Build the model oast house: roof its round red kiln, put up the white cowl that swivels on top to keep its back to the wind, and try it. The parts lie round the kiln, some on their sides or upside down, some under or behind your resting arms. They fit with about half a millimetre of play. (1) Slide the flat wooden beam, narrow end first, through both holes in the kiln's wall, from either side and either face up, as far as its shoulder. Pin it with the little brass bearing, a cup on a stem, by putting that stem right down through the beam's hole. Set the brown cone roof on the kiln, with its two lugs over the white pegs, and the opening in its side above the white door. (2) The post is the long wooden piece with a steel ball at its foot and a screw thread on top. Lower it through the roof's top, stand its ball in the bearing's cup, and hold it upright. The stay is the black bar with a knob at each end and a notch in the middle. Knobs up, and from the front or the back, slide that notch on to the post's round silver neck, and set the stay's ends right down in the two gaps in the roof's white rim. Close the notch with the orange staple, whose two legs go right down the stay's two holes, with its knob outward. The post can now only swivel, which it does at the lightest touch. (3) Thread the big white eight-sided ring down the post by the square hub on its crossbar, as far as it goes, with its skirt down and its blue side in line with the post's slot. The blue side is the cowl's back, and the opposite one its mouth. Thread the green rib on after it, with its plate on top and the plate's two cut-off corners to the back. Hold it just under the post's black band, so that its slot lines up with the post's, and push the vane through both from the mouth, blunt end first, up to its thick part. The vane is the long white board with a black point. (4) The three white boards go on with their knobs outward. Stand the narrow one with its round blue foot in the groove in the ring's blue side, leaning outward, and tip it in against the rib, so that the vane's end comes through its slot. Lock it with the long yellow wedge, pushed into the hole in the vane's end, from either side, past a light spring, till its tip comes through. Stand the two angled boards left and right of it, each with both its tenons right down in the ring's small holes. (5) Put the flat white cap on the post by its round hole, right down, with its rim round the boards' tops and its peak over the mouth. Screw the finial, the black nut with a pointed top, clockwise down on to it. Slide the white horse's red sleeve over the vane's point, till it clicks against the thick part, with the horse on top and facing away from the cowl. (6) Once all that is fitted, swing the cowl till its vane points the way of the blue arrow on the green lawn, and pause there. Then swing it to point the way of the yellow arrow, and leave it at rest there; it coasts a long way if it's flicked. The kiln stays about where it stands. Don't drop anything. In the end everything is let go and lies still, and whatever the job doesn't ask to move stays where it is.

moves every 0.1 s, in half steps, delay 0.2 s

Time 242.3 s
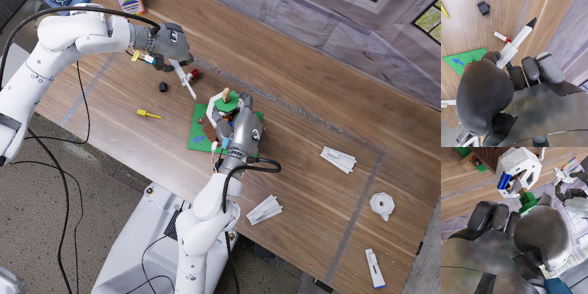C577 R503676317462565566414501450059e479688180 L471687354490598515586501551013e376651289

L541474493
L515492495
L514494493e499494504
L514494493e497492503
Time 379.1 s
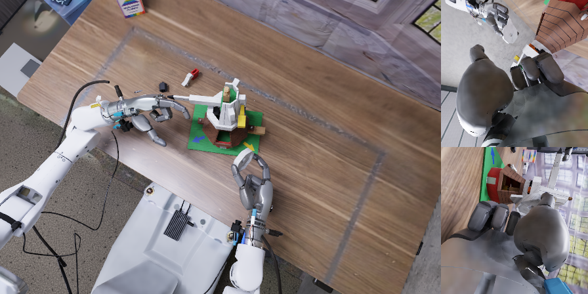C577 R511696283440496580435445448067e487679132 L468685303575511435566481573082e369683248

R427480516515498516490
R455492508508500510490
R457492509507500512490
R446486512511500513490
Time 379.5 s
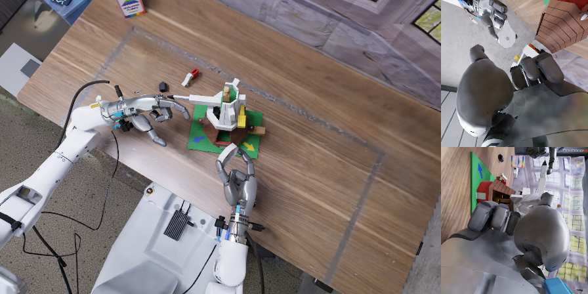C577 R500692285440485579439444443067e481680133 L468685303575511435566481573082e369683248

R431484515513498515490
R453494510507500512490
R464496506506500510490
R468494507506500508490e490502506
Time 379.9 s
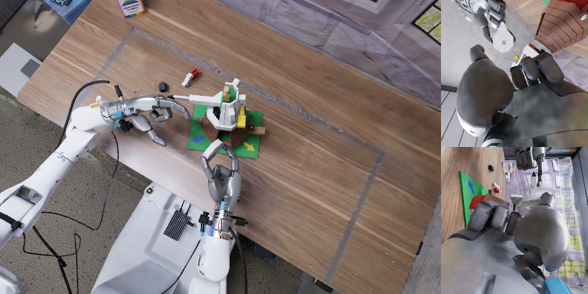C577 R490689288442474577445443439067e475681135 L468685303575511435566481573082e369683248

R468494507506500508490e492502506
R474496506505500505490
R480496506505500505490
R485496505
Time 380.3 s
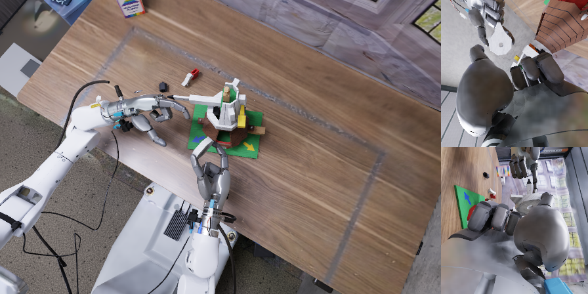C577 R484688289444468576447443437067e473681136 L468685303575511435566481573082e369683248

R487496505503500503490
R487496503
R487498503503500503490
R489498504
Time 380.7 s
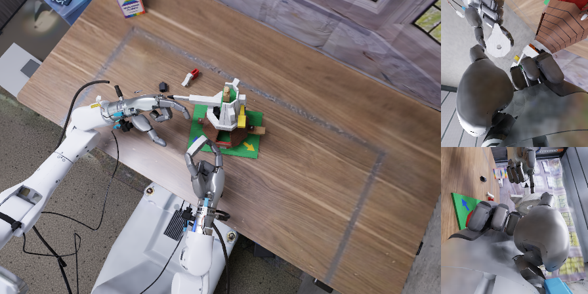C577 R480687290444465575448444435067e471681137 L468685303575511435566481573082e369683248

R493500503
hold
hold
hold
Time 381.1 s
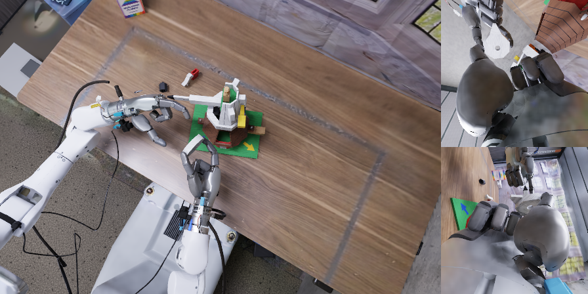C577 R479686290445463575449444435067e470681137 L468685303575511435566481573082e370683247

hold
L518504486
L531510472
L526508475
L521504480
L521502482
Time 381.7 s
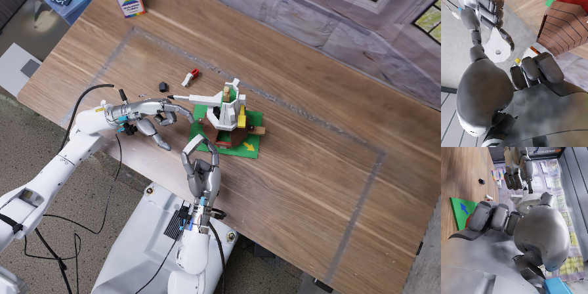C577 R479686290445463575449444435067e470681137 L472686299575511434566481572082e371684245

L521502482
L518502486
L515502489
L512502491
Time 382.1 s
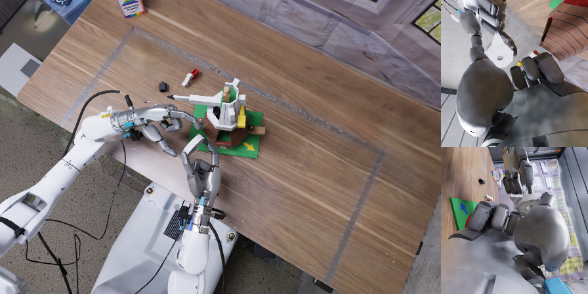C577 R479686290445463575449444435067e470681137 L475687295575511434566481572082e372685243

L512502493
L507500496
L508500494
L510502494
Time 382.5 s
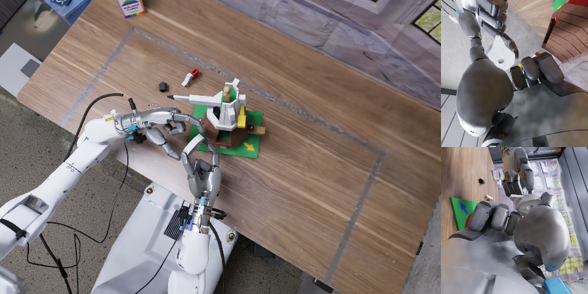C577 R479686290445463575449444435067e470681137 L478687294575511434566481572082e373685242

L509502496
L504500499498500500460
L501500502498500500460
L500502500498500500460
